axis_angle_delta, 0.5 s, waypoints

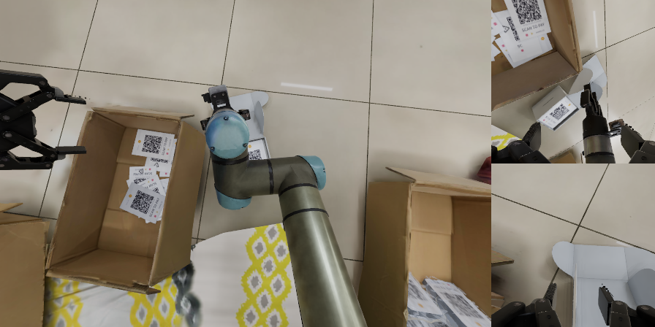R 782 21 137, 48 13 -87, 26 -97 0, 50. L 658 245 385, 22 -58 -78, 85 -28 45, 87. Camera 548 -55 711, 14 1 -99, 2 -100 -1

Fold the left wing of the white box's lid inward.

right position: 8.1 -8.7 -3.3; rotation: -0.31 0.95 0.05 22.3; gripper: 5.0
left position: 0.0 0.0 0.0; rotation: -0.10 -0.43 0.90 0.1; gripper: 8.7
